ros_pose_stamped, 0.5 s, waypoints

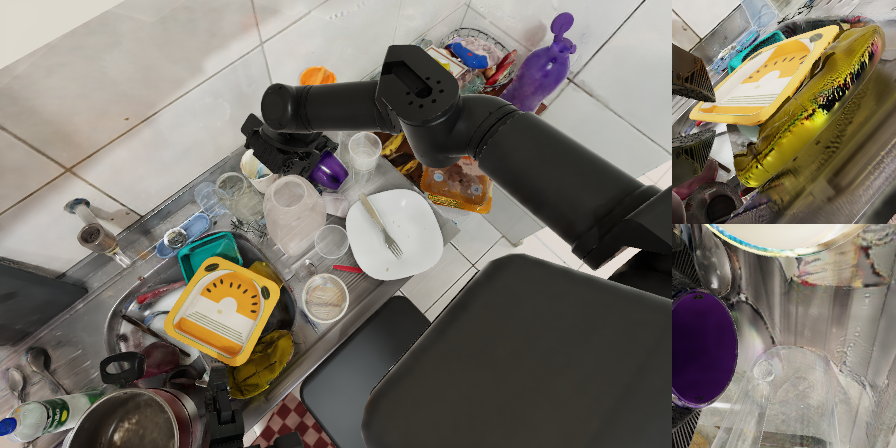R 502 -212 154, 0 -50 -87, 8 -87 49, 86. L 294 272 174, 77 -15 -62, -36 71 -61, 27. Camera 175 43 925, 24 -22 -95, -67 -75 0
right_pose: {position: {x: 0.5019, y: -0.2116, z: 0.1542}, orientation: {x: 0.966, y: 0.037, z: -0.008, w: 0.256}}
right_gripper: {position: 0.0858}
left_pose: {position: {x: 0.2943, y: 0.2721, z: 0.1740}, orientation: {x: -0.310, y: 0.846, z: -0.223, w: 0.373}}
left_gripper: {position: 0.0272}

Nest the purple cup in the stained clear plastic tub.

right_pose: {position: {x: 0.5044, y: -0.2052, z: 0.1785}, orientation: {x: 0.967, y: 0.037, z: -0.005, w: 0.254}}
right_gripper: {position: 0.0676}
left_pose: {position: {x: 0.2944, y: 0.2721, z: 0.1741}, orientation: {x: -0.310, y: 0.845, z: -0.223, w: 0.374}}
left_gripper: {position: 0.0276}
